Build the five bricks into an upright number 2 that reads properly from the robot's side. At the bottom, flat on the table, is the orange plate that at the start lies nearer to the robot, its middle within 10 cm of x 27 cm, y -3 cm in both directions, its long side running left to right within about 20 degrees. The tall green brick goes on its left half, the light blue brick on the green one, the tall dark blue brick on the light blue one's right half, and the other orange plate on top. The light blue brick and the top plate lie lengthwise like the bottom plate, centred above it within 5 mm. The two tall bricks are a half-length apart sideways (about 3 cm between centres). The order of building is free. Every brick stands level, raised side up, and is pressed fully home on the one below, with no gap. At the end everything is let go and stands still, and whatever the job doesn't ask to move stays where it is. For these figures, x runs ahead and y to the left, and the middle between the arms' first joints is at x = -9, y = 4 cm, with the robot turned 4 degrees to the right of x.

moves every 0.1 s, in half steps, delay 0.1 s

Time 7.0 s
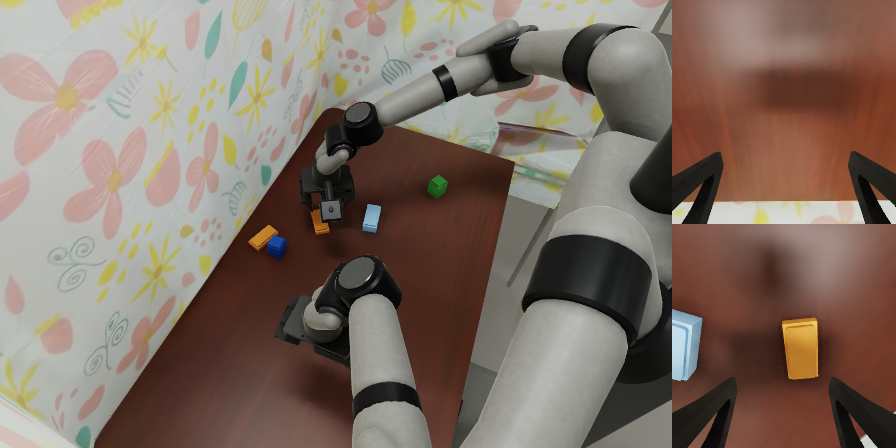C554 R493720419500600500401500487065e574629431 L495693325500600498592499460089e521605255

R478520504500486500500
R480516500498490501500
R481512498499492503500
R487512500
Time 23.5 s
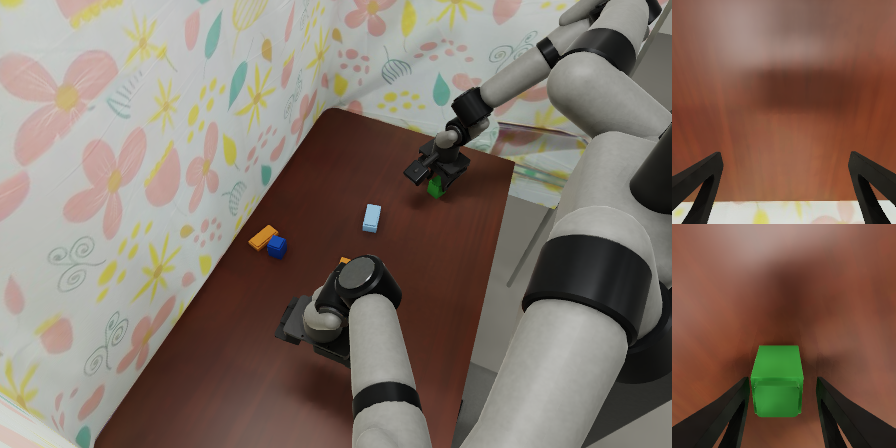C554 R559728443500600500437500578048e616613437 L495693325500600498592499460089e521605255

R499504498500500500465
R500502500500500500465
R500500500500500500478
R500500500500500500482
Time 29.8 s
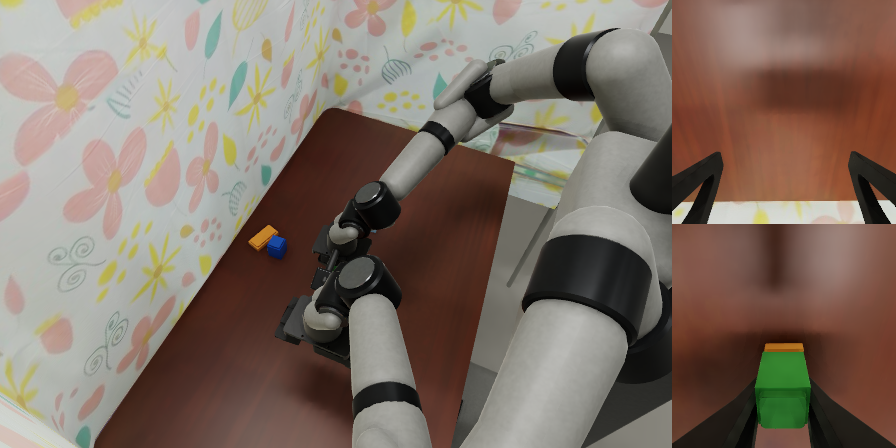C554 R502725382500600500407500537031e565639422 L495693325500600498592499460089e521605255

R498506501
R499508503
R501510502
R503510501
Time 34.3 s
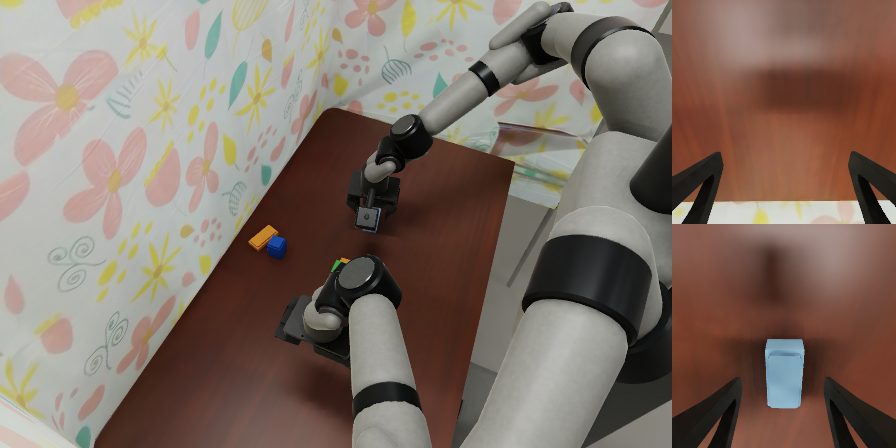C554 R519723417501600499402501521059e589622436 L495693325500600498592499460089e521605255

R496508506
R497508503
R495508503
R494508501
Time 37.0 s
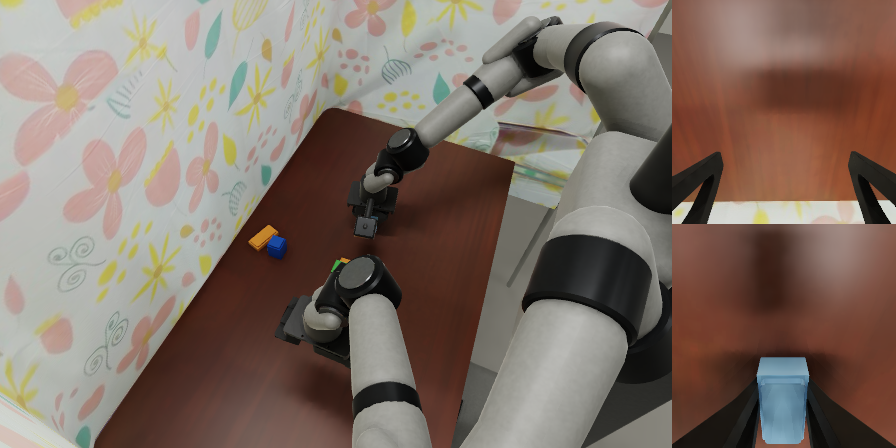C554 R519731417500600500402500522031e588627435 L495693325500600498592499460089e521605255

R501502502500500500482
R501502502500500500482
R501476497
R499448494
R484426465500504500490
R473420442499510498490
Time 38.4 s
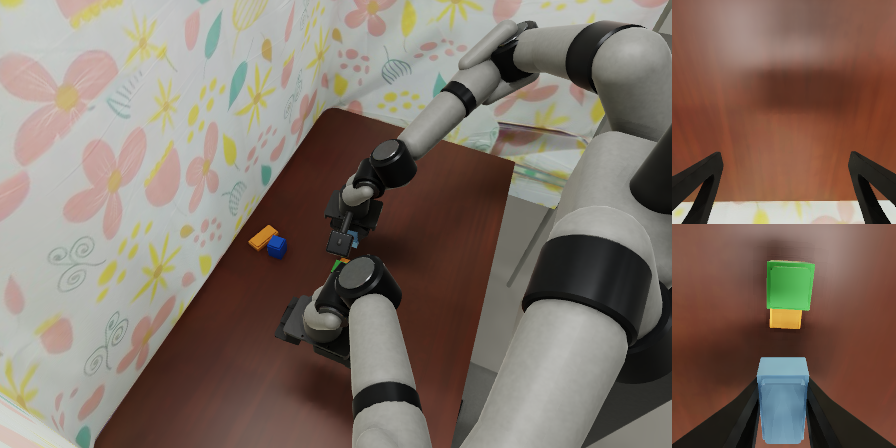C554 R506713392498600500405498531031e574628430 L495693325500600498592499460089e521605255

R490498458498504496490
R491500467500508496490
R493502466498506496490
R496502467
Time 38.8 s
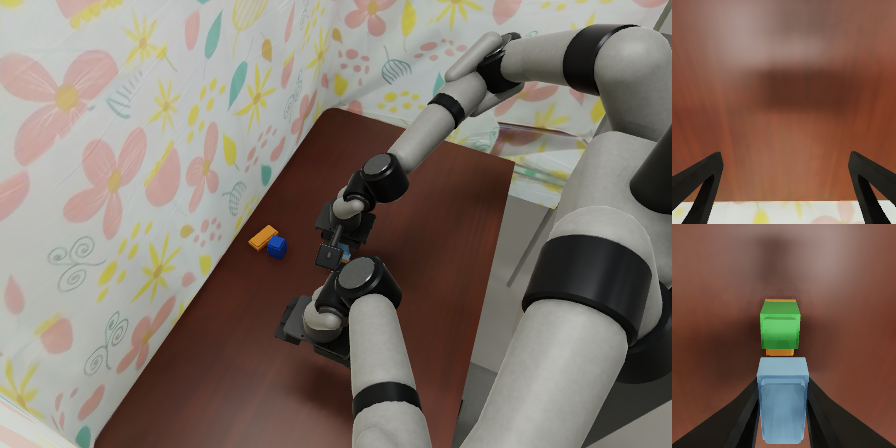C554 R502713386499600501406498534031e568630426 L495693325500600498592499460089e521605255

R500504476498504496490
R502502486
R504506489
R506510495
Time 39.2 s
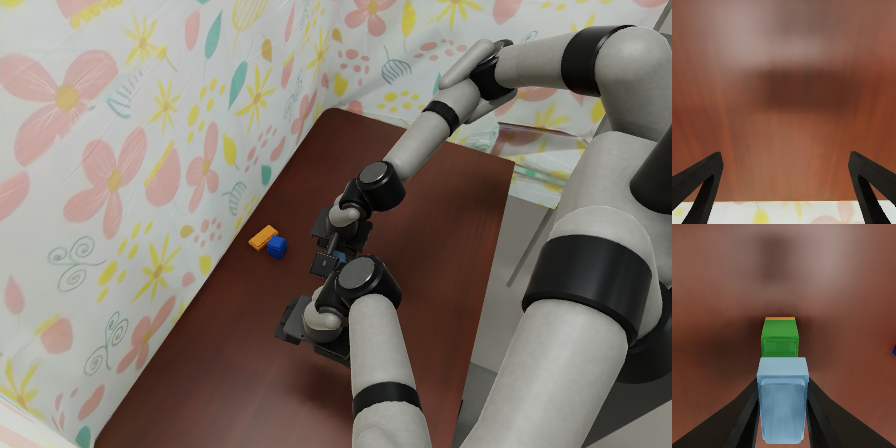C554 R501713383499600501406499535031e566632424 L495693325500600498592499460089e521605255

R506512495
R504512494
R502512495
R502510495
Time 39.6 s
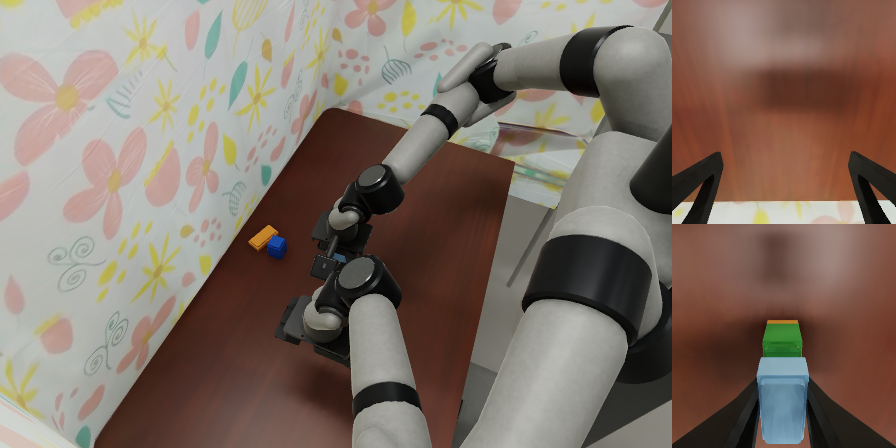C554 R502716383500600500407500536031e566633424 L495693325500600498592499460089e521605255

R502506495
R502502495
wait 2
R500502496
R497502495
R498504496
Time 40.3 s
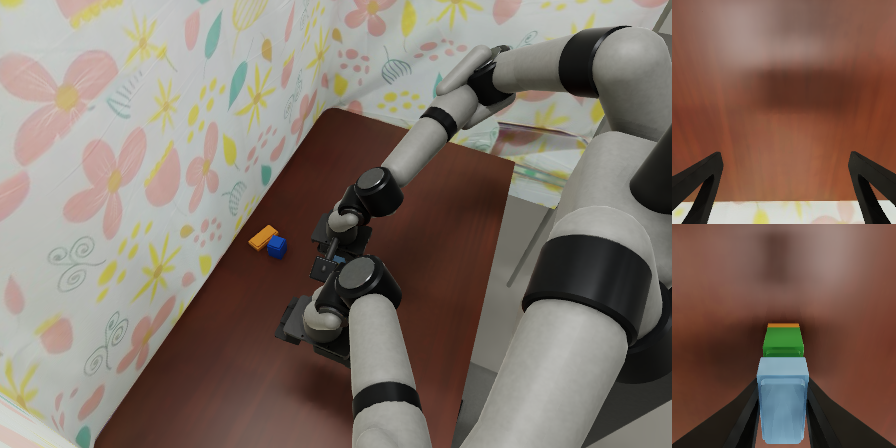C554 R502716382500600500407500536031e566634424 L495693325500600498592499460089e521605255

R499506498
R501506497
R501506497
R501504497
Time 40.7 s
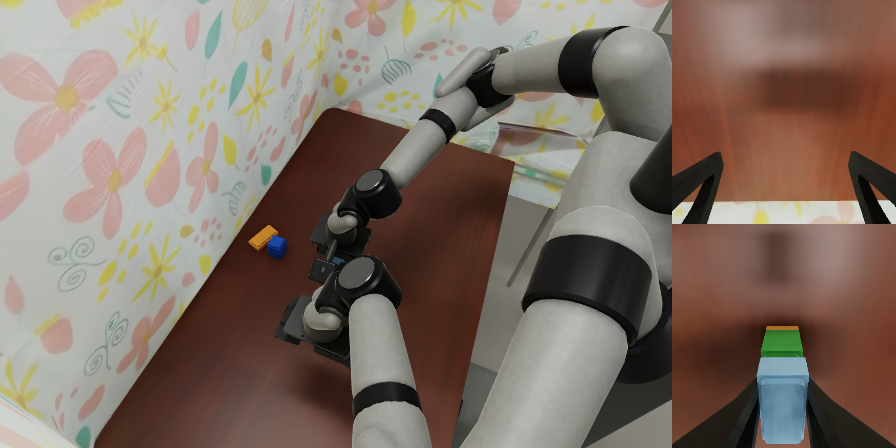C554 R501717382500600500407500536031e565634423 L495693325500600498592499460089e521605255

R501504497
R501504497
R501504497
R500506500
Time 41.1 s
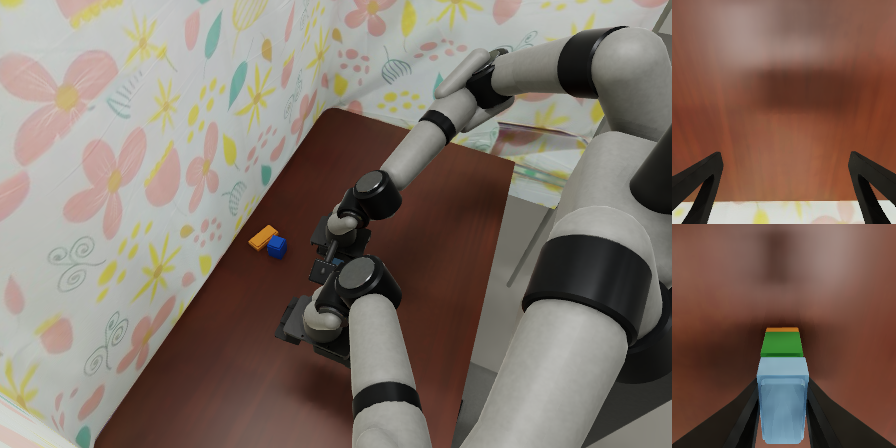C554 R501718382500600500407500537031e565635423 L495693325500600498592499460089e521605255

R500506500
R502508499
R502510499
R504510498
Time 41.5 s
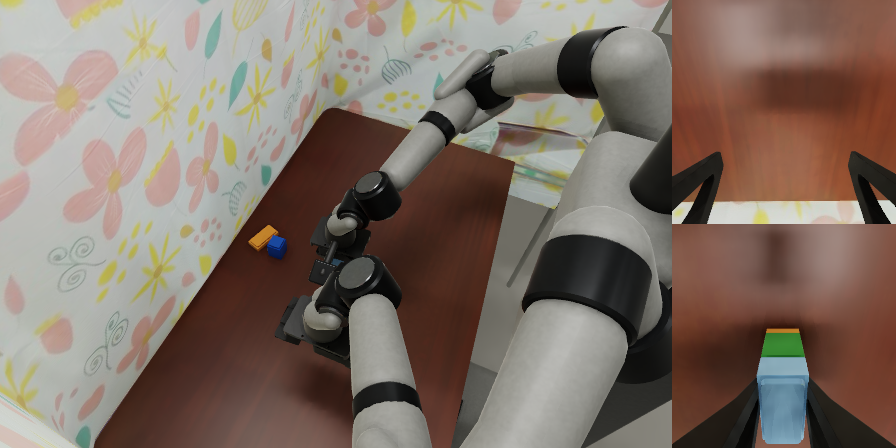C554 R501719382500600500407500536031e565635423 L495693325500600498592499460089e521605255

R502504499
hold
R502504499
R502504499
R502504499
R504504498
R504502498
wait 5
R502502499500500500523
R502502499500500500523
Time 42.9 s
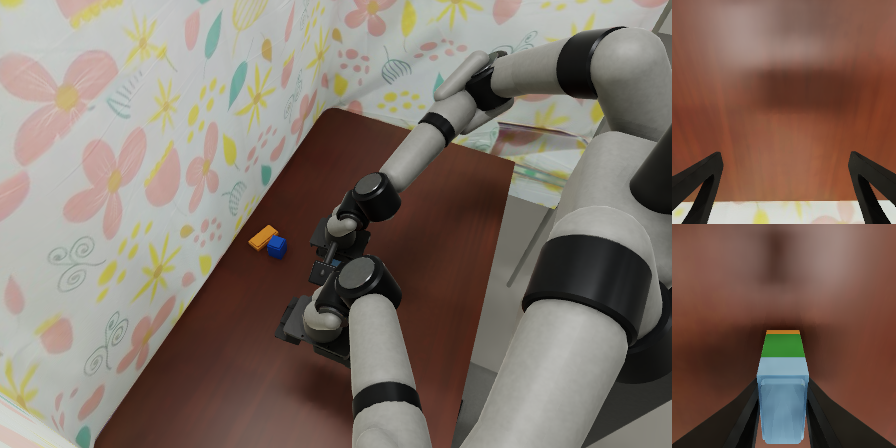C554 R501719382500600500407500536033e565636423 L495693325500600498592499460089e521605255

R502502499500500500519
hold
hold
hold
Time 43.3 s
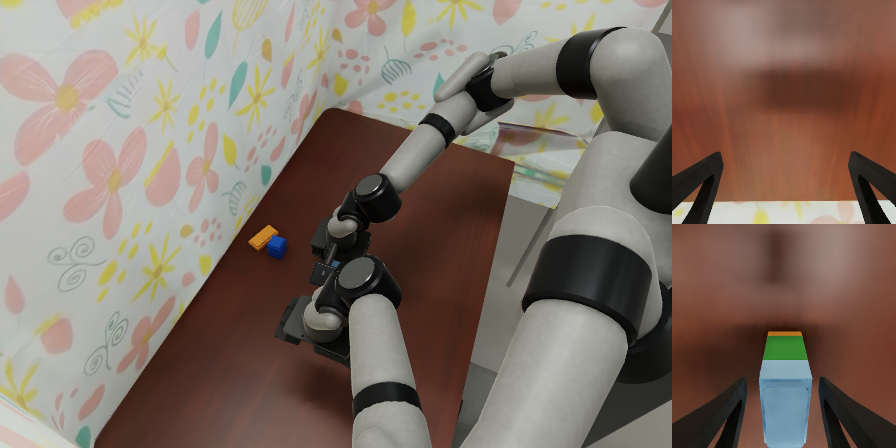C554 R501720382500600500407500536052e565635423 L495693325500600498592499460089e521605255

hold
R499470503
R498440501
R467426515
R438430533
R426466541
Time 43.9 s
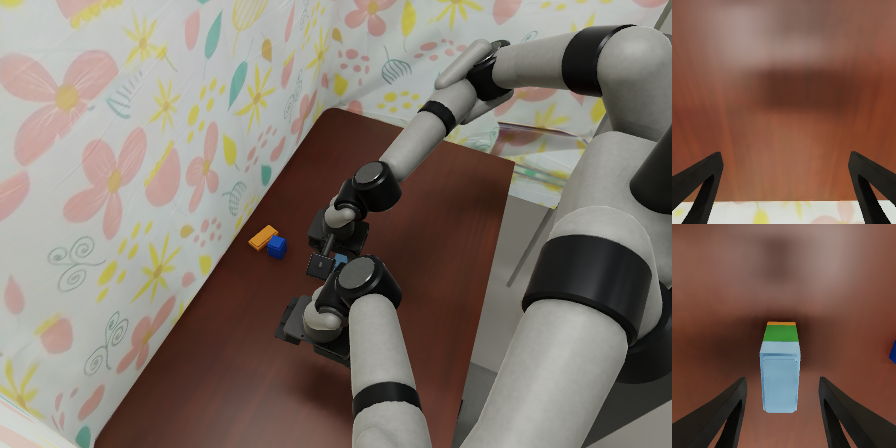C554 R496709385500600500407500536052e563630423 L495693325500600498592499460089e521605255

R431498532
R439520521
R460514514
R454510515
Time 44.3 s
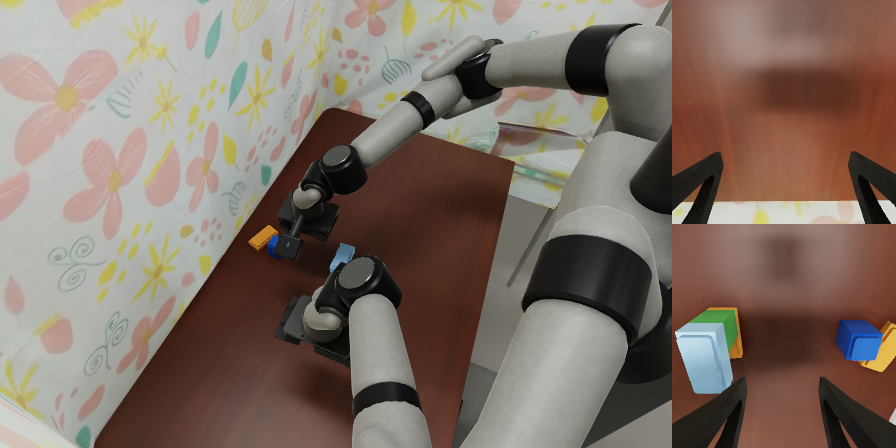C554 R484710392500600501407499537052e558629420 L495693325500600498592499460089e521605255

R443516520
R439518526
R458514513
R467514504
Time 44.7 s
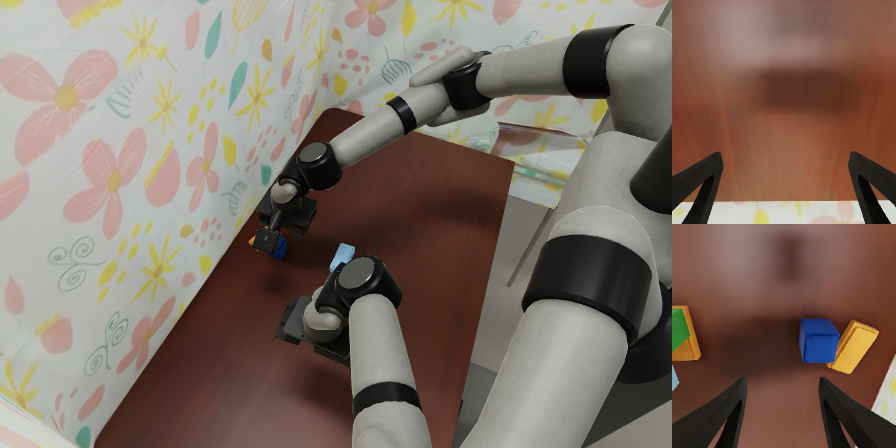C554 R474713397499600501407499537052e553631415 L495693325500600498592499460089e521605255

R469514505497498499500
R473514508
R478512506
R483510501
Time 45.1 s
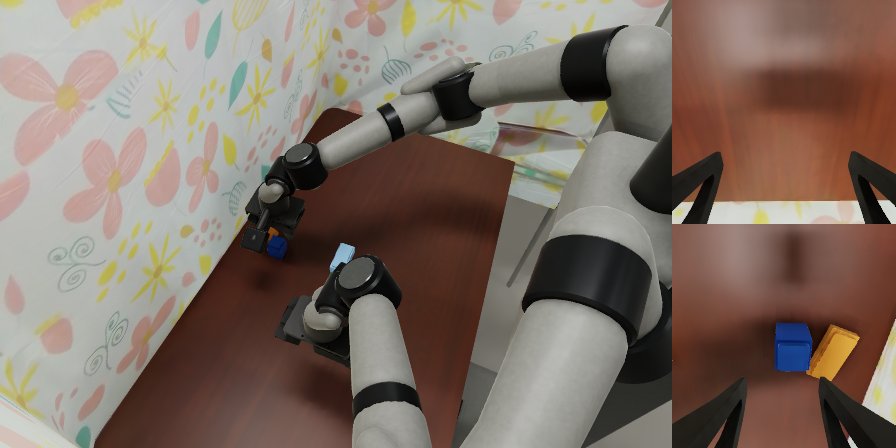C554 R468716399499600501407499536052e550632411 L495693325500600498592499460089e521605255

R490504498
R494506496
R497508497
R497510499
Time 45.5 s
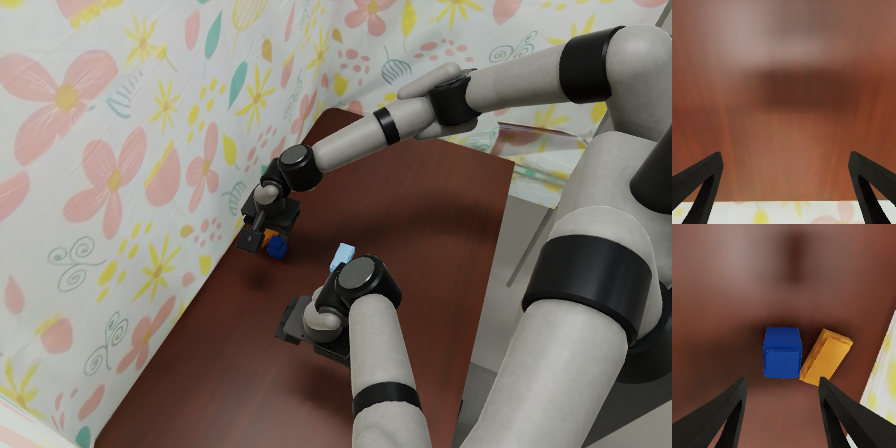C554 R467718399500600501407499536052e549633409 L495693325500600498592499460089e521605255

R497508499
R495506498
R495508498
R495506498
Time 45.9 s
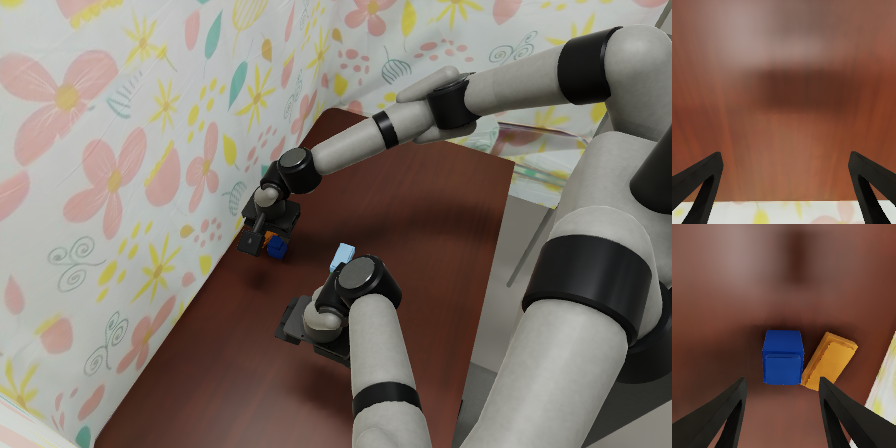C554 R467720400500600501407500536052e548634408 L495693325500600498592499460089e521605255

hold
R496498500
R496496500
R496496500
R497496499
R497496499
R496496502
R496498502
R497496499
R497496499
R497496499
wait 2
R499514498500504500495
R501530497500508500495
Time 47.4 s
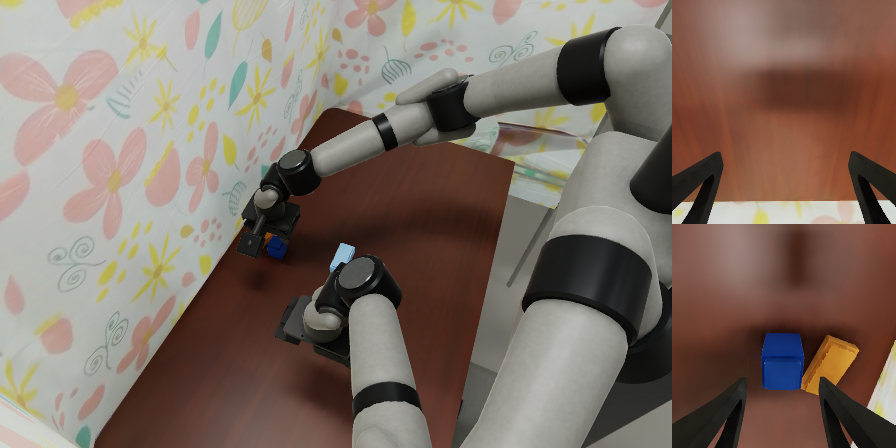C554 R466721399500600500407500536051e548636407 L495693325500600498592499460089e521605255

R502540495500506500494
R505540496
R501524497
R498512496
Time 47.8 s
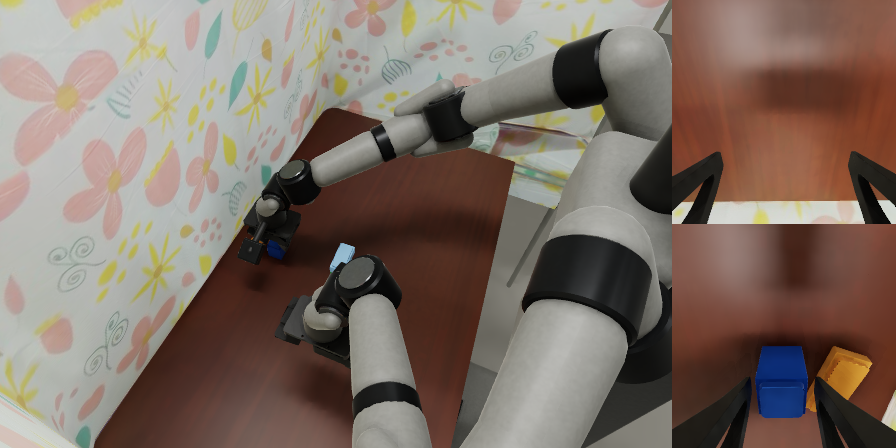C554 R467728399500600501408500539045e547638405 L495693325500600498592499460089e521605255

R497504497498500501467
R497502499500500500467
R500502500500500500480
R502502499499498498482
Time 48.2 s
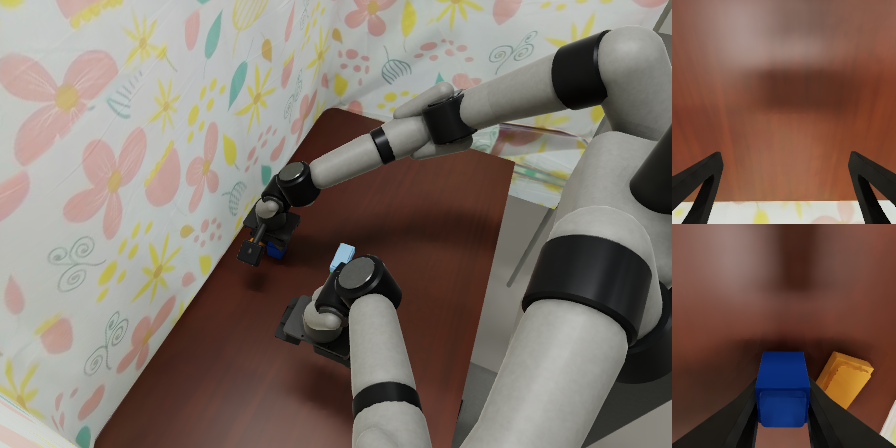C554 R466728399499600500408499539031e547639404 L495693325500600498592499460089e521605255

R502502499499500498482
R503502501500500500482
R511478499
R520454495
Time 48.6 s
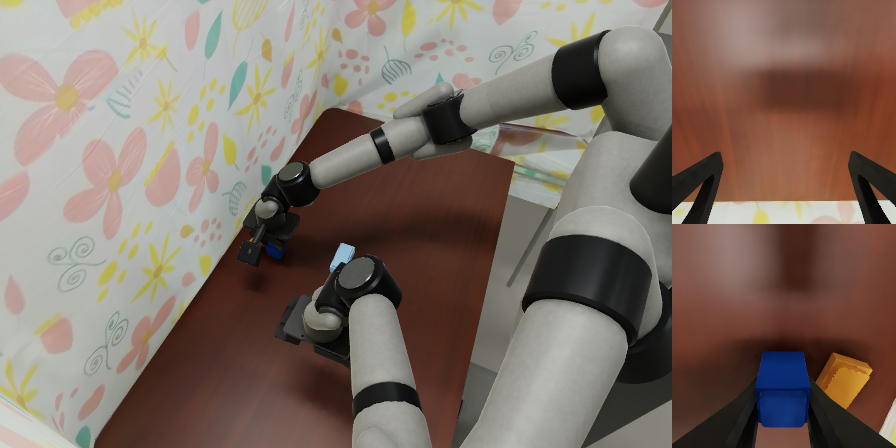C554 R467727398499600500408499538031e548637406 L495693325500600498592499460089e521605255

R549438491
R571432492
R581452494501498497490
R575466501
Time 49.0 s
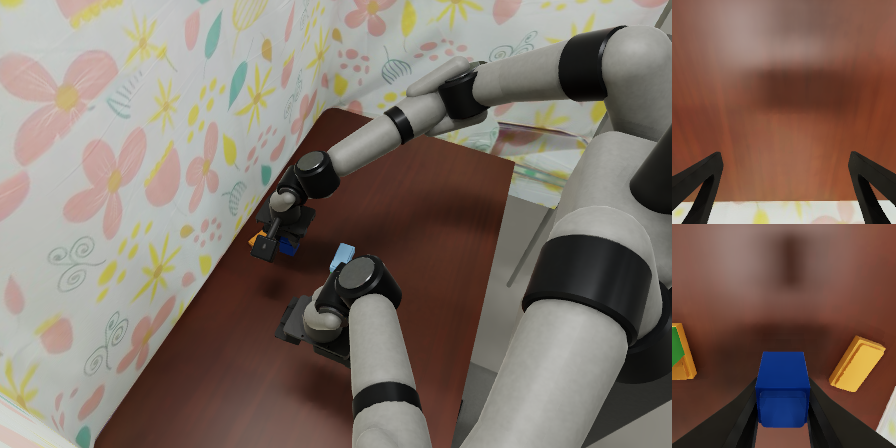C554 R478715393499600499407499537031e555633416 L495693325500600498592499460089e521605255

R571472496
R542484496
R540482495
R554478493
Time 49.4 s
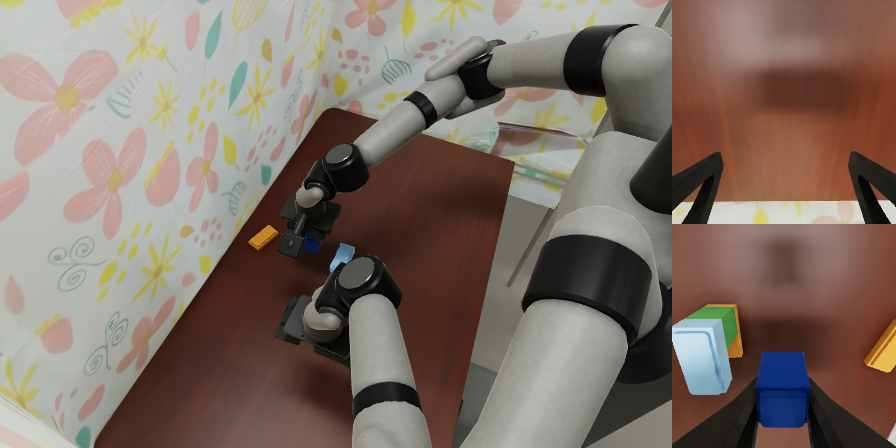C554 R488711392499600500407499537031e562629423 L495693325500600498592499460089e521605255

R562476487
R542484496
R536490497499500498490
R535494495
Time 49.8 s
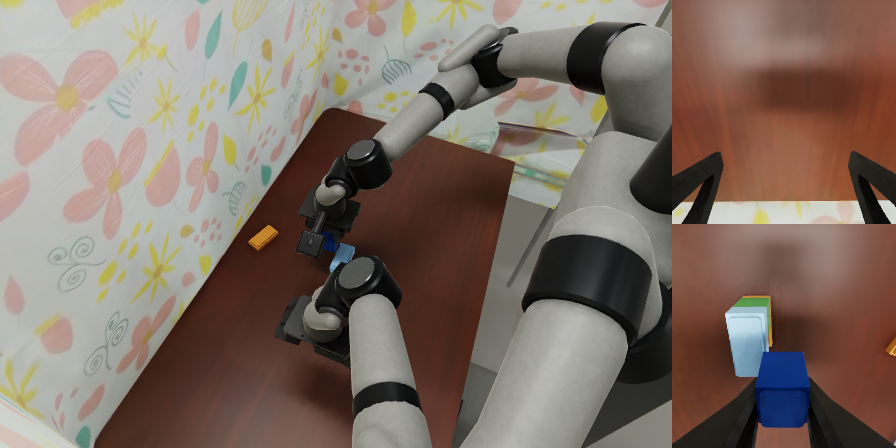C554 R497707390499600500407500537031e567626426 L495693325500600498592499460089e521605255

R533496496
R527498496
R522498496502498499490
R516500497
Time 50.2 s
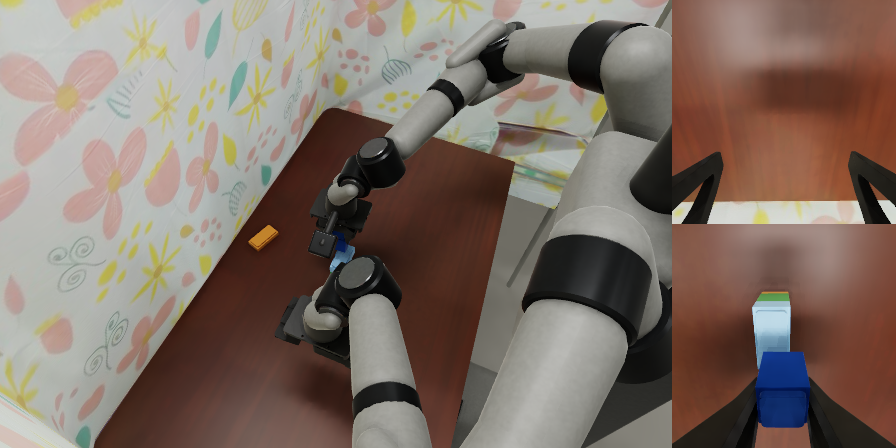C554 R502706389500600500407500536031e569625428 L495693325500600498592499460089e521605255

R509504500
R505508502
R507512501
R507512501
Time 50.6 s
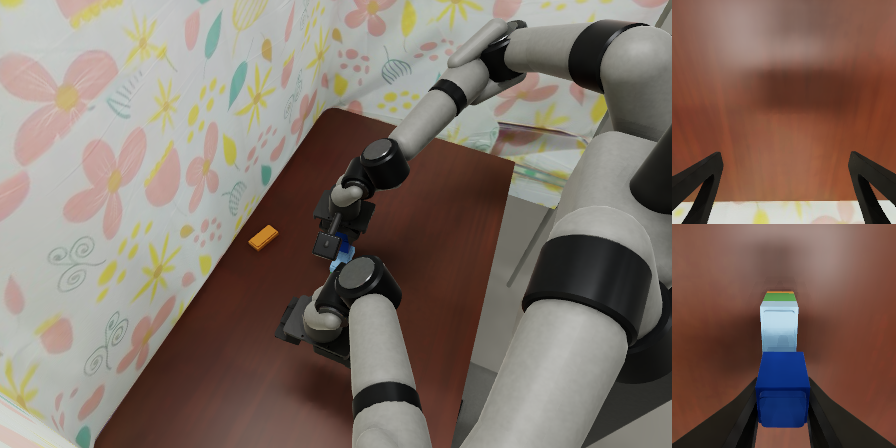C554 R503706389499600500406499535031e570625428 L495693325500600498592499460089e521605255

R507514501
R504512500
R503508501
R503506503
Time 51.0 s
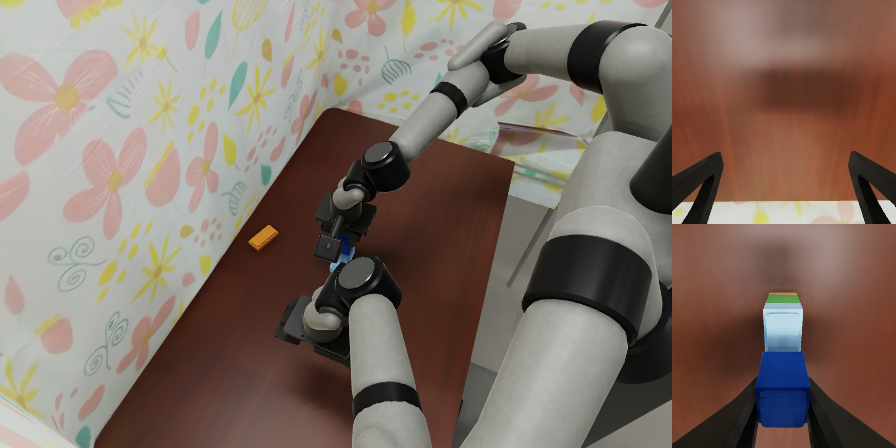C554 R503708388500600500407500536031e570626428 L495693325500600498592499460089e521605255

R503504503
R503504501
R503504501
R503504501
R503504501
hold
R503504501
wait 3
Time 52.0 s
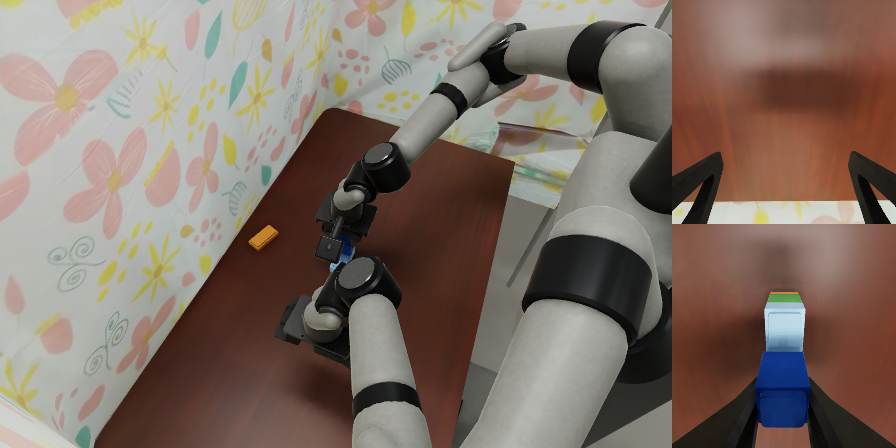C554 R504708389500600500407500536031e570626428 L495693325500600498592499460089e521605255

hold
R498502501
R498504501
R497504499
R497506495
R498504496
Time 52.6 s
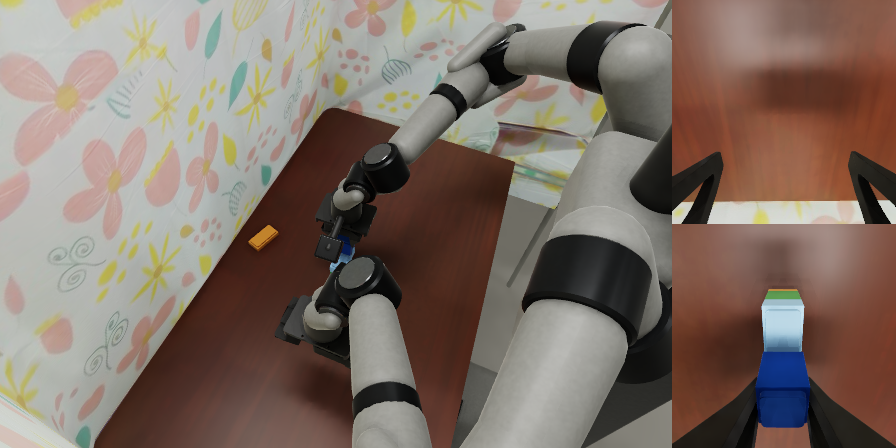C554 R504709389500600501407500536031e570627428 L495693325500600498592499460089e521605255

R500500496
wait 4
R499500498
R499502498
R498502496
R498502496
R499504498
